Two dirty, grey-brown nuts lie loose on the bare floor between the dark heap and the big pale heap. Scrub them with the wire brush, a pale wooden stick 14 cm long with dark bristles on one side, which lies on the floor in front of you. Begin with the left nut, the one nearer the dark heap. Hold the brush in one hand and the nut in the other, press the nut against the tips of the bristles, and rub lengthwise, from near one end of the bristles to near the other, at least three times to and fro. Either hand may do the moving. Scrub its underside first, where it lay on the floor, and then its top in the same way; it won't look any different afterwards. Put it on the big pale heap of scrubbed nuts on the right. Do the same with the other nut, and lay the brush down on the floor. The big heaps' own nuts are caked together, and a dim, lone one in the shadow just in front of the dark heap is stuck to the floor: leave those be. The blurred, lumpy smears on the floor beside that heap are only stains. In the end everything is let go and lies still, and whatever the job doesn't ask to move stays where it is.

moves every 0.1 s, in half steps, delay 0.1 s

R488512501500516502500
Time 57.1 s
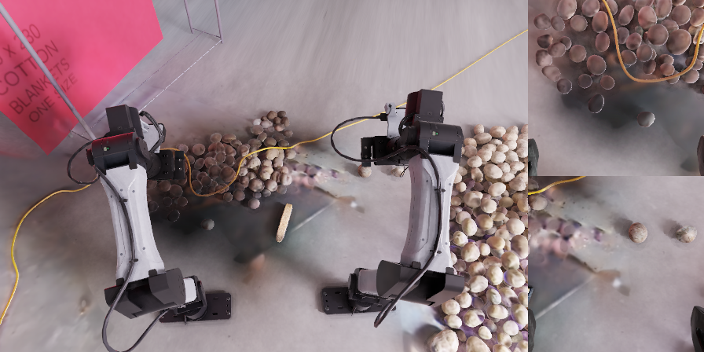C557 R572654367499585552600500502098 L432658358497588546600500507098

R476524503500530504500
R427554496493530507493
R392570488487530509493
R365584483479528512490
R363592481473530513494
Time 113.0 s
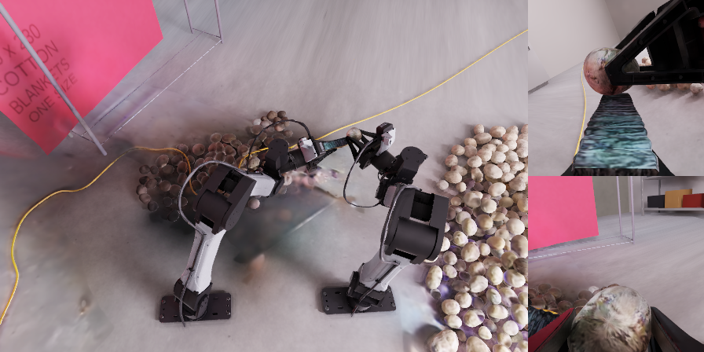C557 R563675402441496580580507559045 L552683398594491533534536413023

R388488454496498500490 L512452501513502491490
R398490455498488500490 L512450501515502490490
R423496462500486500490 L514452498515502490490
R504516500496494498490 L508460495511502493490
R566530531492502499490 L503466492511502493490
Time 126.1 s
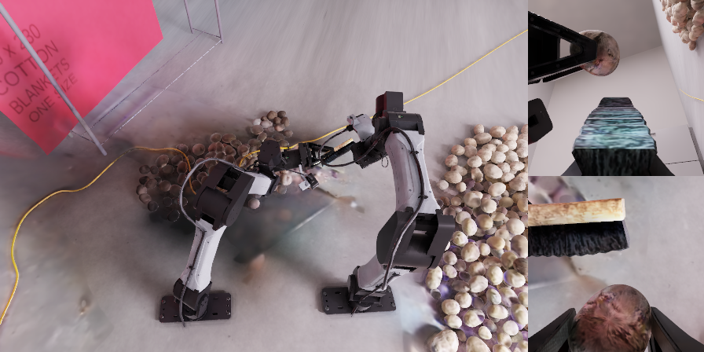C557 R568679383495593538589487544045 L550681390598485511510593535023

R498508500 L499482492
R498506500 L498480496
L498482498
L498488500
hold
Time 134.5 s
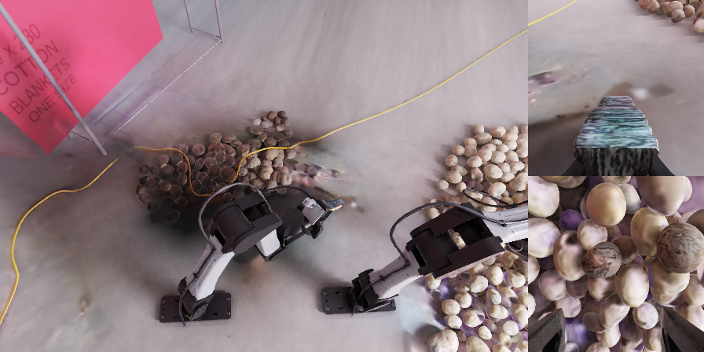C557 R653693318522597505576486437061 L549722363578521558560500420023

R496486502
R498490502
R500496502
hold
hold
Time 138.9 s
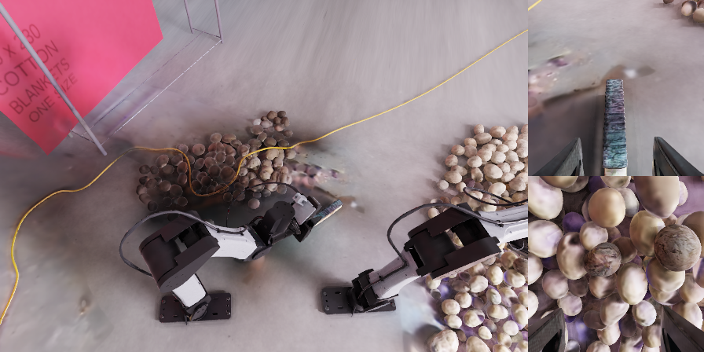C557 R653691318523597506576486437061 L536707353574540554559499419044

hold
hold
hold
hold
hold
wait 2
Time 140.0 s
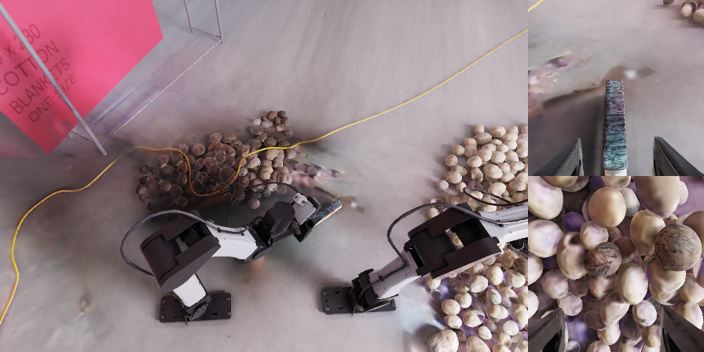C557 R653691318523597506576486437061 L536707353575539554559499419044

done
